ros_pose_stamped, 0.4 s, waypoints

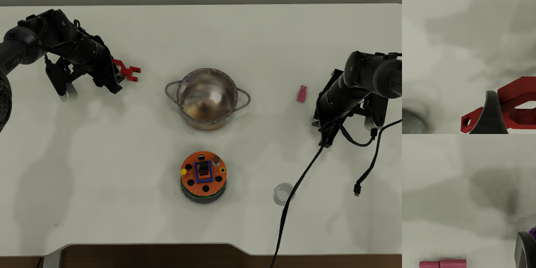R 383 -242 30, 3 13 -99, -97 24 0, 12. L 476 199 57, 20 -32 -93, 83 56 -1, 46. Camera 6 -3 885, 37 1 -93, 3 -100 0
right_pose: {position: {x: 0.3833, y: -0.2423, z: 0.0301}, orientation: {x: -0.617, y: 0.784, z: 0.041, w: 0.050}}
right_gripper: {position: 0.0116}
left_pose: {position: {x: 0.4756, y: 0.1993, z: 0.0566}, orientation: {x: 0.460, y: 0.867, z: -0.095, w: 0.168}}
left_gripper: {position: 0.0456}

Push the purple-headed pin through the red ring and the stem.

right_pose: {position: {x: 0.3832, y: -0.2441, z: 0.0520}, orientation: {x: -0.619, y: 0.783, z: 0.042, w: 0.051}}
right_gripper: {position: 0.0045}
left_pose: {position: {x: 0.4755, y: 0.1997, z: 0.0561}, orientation: {x: 0.461, y: 0.867, z: -0.097, w: 0.166}}
left_gripper: {position: 0.0398}
